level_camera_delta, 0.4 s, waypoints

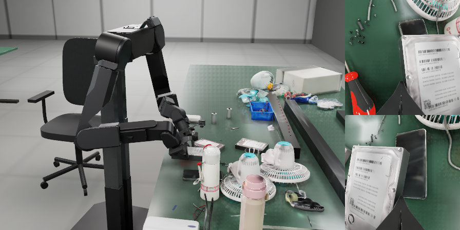R 60 729 1467, 50 83 24, -5 31 -95, 0. L 90 738 1575, 37 82 -44, -36 -31 -88, 0. Base. Camera 828, 0 34 94, 100 0 0

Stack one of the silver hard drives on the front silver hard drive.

R499500503500500500500 L498499499500500500500 B506519493
